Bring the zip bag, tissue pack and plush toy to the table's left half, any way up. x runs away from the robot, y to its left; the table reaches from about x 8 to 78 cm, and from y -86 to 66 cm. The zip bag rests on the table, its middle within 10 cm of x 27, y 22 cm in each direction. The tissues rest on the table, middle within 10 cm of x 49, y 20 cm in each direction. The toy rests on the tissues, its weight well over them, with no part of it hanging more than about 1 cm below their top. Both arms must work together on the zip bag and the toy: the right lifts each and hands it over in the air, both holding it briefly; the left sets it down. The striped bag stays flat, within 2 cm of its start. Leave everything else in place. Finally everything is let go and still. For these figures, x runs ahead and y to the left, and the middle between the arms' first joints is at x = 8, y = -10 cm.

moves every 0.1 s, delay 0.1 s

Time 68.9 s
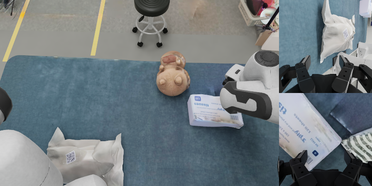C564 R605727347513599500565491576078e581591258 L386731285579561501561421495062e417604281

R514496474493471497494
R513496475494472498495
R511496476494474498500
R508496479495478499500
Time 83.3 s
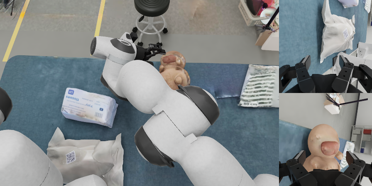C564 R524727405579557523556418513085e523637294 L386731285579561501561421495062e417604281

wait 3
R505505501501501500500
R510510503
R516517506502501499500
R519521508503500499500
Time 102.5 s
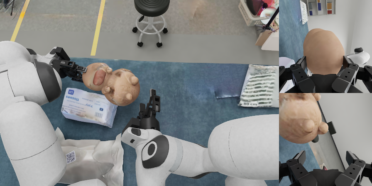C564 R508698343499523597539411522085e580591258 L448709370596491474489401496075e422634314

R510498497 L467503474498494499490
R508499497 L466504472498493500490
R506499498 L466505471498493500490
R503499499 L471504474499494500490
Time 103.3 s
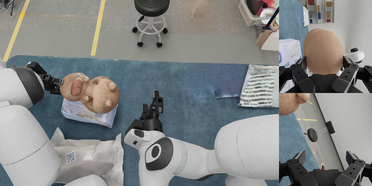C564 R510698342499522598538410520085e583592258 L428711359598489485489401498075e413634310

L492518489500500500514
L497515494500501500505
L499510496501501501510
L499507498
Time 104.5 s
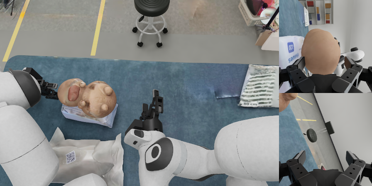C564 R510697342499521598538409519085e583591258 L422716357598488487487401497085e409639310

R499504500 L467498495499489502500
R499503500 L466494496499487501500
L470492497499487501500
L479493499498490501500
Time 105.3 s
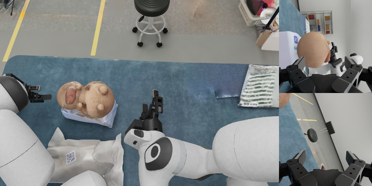C564 R510698342499521598538410520085e582591257 L407714355599487502488401493085e402639305

L492492500497494501500
L491492500497493501500
L494493500496494501500
L495493500496494501500
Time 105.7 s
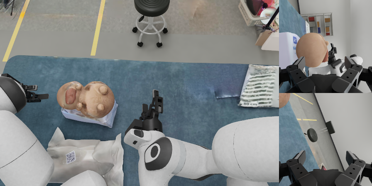C564 R510698342499522598538410520085e582591257 L405712354599488504488401493085e401638304

L496493501496495501500
L498494501496495501500
L499495501497496501500
L500496501497496501500
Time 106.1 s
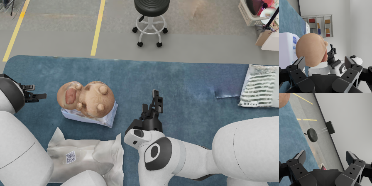C564 R510698342499522598538410520085e582591257 L403711354599488506488401493085e401637303

L501497501497496501500
L501497501497496501500
L501497501497496501500
L501497501497497501500
L501499501497497501500
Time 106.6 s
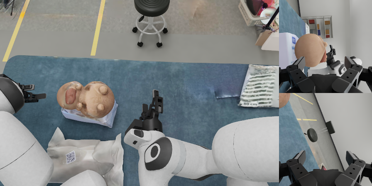C564 R510698342499522598538410520085e582591257 L403711354599487508488401494085e401637303

L501501502498498502500
L502503502
L502503502
L501502501
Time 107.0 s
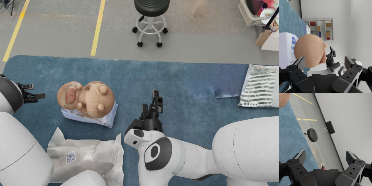C564 R510698342499522598538410520085e582591257 L403710354599489511489401495085e402635302

L501502501
hold
hold
hold
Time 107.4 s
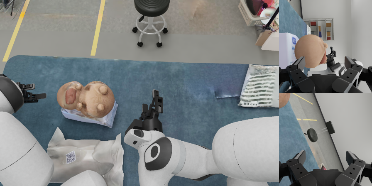C564 R510698342499522598538410520085e582591257 L403710355599489510489401495085e402634302

hold
hold
hold
hold
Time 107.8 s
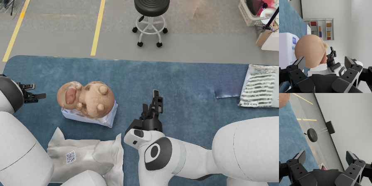C564 R510698342499522598538410520085e582591257 L403710355599489510490401496085e402634302

hold
hold
hold
hold
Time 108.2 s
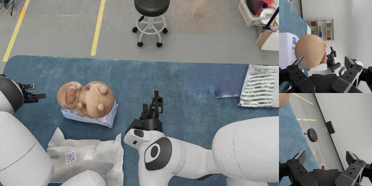C564 R510698342499522598538410520085e582591257 L403710355599489510490401496085e402634302

hold
hold
hold
hold
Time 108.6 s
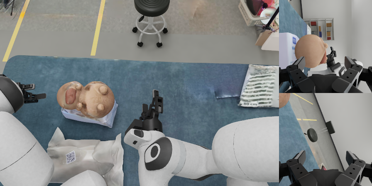C564 R510698342499522598538410520085e582591257 L403710355599489510490401496085e402634302

done
